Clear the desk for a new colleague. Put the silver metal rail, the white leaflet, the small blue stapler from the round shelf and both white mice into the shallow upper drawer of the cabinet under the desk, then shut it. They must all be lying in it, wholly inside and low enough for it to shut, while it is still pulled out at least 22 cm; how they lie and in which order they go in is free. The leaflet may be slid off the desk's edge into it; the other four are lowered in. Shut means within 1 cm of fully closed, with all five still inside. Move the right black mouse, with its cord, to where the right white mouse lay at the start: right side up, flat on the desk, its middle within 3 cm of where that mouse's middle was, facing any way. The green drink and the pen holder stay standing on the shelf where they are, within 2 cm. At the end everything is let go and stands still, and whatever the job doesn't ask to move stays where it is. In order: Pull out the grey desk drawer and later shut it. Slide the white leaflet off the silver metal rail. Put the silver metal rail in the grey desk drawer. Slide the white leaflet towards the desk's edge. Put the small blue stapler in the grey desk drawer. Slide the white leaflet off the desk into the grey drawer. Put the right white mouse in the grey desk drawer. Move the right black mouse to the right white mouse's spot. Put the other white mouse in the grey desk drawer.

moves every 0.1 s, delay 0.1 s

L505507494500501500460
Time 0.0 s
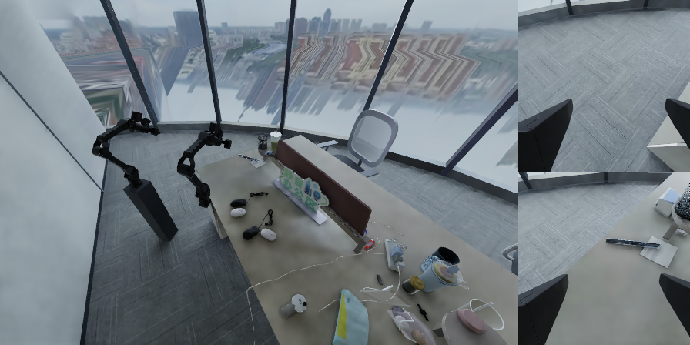C542 R433684529524567570594501467086 L283683574524565572595500469086

L510513489500503500460
L515521482499505500471
L518524479499506500493
L525534471499509500509
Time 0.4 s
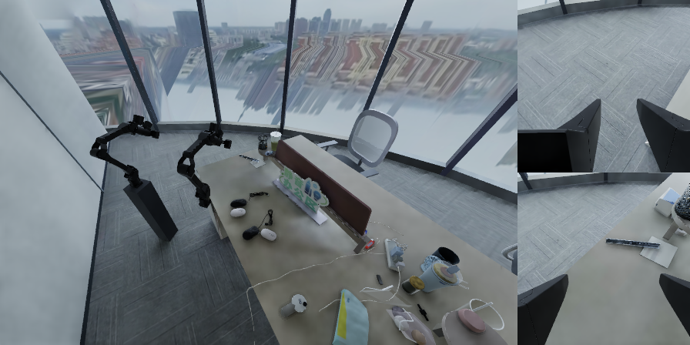C542 R433684529524567570594501467086 L288691568528566570593500463046

L530541466499511500500
L532545462499513500500
L532545462499514500500
L533545461500515500500
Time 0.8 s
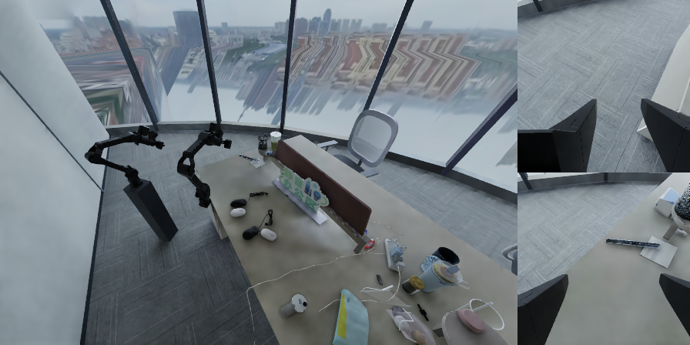C542 R433684529524567570594501467086 L301708553540567563585499447041

L533544461500515500500
L533545461500515500500
L533545461500515500500
L533545462500515500500
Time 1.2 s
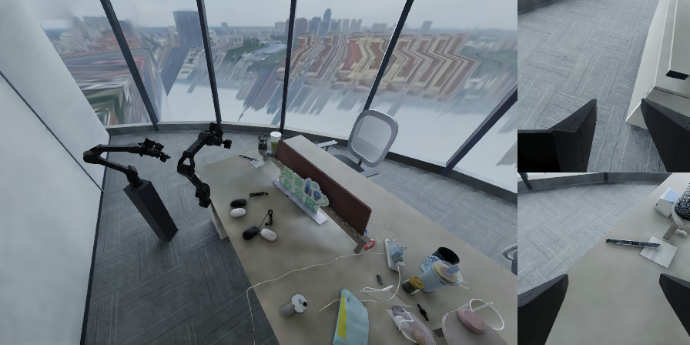C542 R433684529524567570594501467086 L314726538552567553572500430041

L533544462500515500500
L533544462500514500500
L533544462500514500500
L533545462500512500500
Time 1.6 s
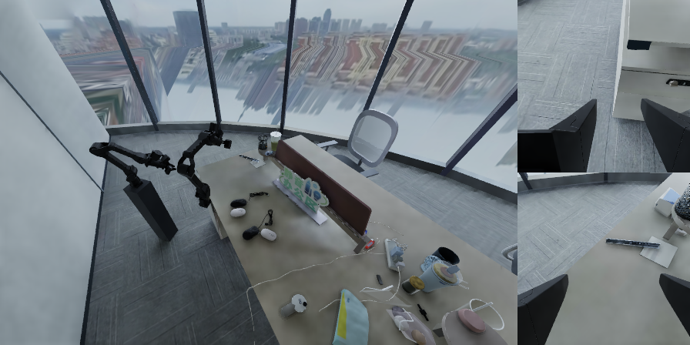C542 R433684529524567570594501467086 L327744522561567542556500417041

L534546463500511500500
L536545466500509499500
L538546469500508499500
L541545473500505499500
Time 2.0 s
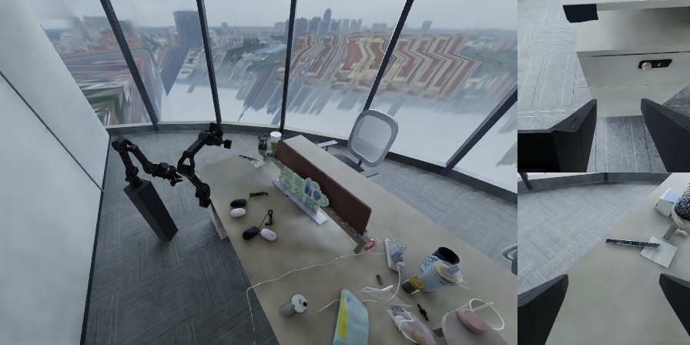C542 R433684529524567570594501467086 L341763509567567533544500410041

L542546477
L539541486
L536535492501499500500
L526523497501498500500
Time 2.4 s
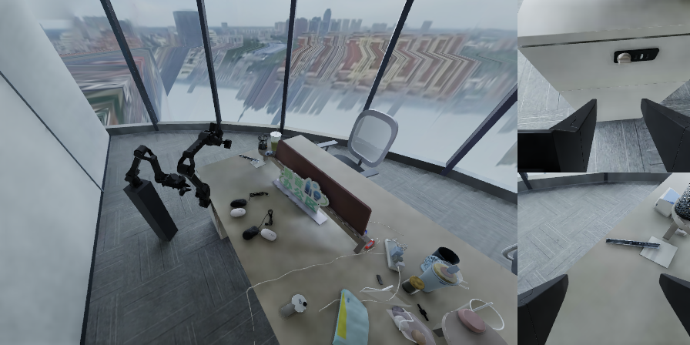C542 R433684529524567570594501467086 L357780503567567533543501410041

L516514499
L507507501
L503502500
hold
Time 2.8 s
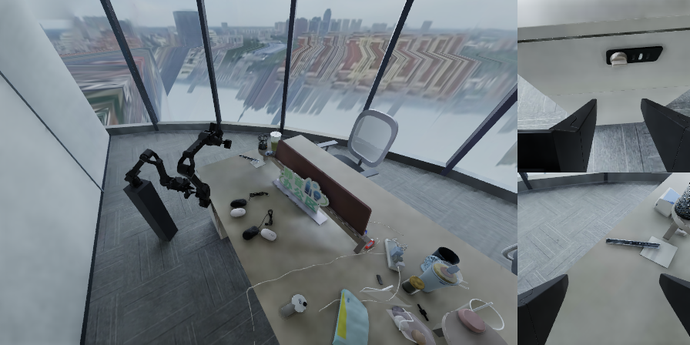C542 R433684529524567570594501467086 L361784502567566534544501410041

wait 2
L506503502500499499500
L512507503500498499500
L520512506500496500500
L526515509499495500500
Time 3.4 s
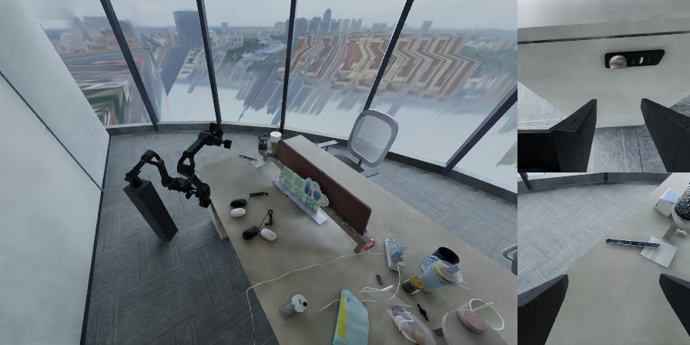C542 R433684529524567570594501467086 L365787504566566536546501411041

L526514510499497500500
L522511511500498500500
L517507509
L514505506
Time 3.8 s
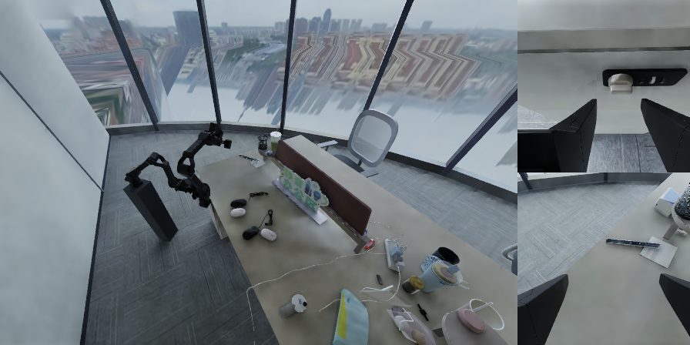C542 R433684529524567570594501467086 L375791508565566538550501414041

L507502503
L501502501
hold
hold
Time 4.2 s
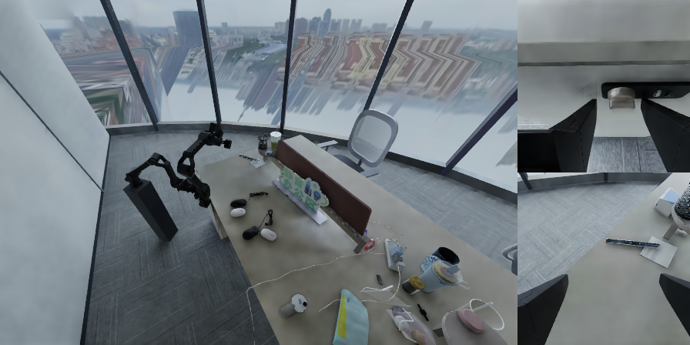C542 R433684529524567570594501467086 L376792509565566538550501413041

L500500500500500500495
L500500500500500500495
L500500500500500500492
L500500500500500500492
L500500500500500500492
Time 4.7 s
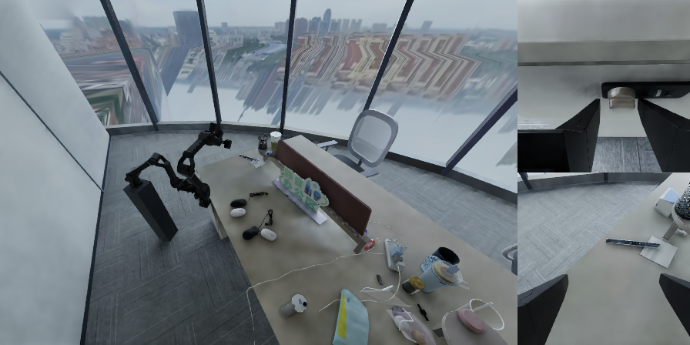C542 R433684529524567570594501467086 L376792509565566538550501413020

L500500500500500500492
L500500500500500500492
L500500500500500500492
L500500500500500500495
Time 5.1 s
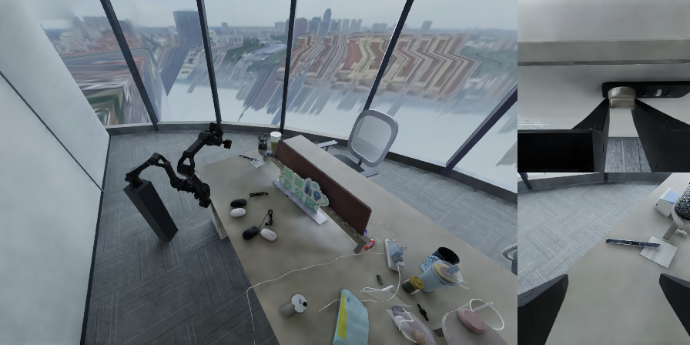C542 R433684529524567570594501467086 L376792509565566538550501414018

L496501497500500501495
L492501495499500501506
L483501490498500502500
L476501486498501504500
